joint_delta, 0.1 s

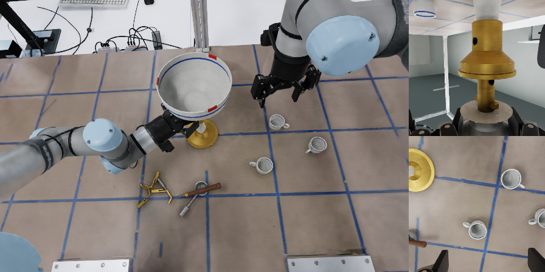R joints 94 -84 87 -87 -90 -5, 501 -212 292, -12 -1 -99, 15 -99 -1, 88. L joints -91 -107 -117 -136 -37 -1, 561 8 211, 58 -81 0, 81 58 0, 54. Camera 170 -36 814, 42 4 -91, -3 -100 -5

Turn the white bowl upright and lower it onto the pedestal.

L501495499507501500460
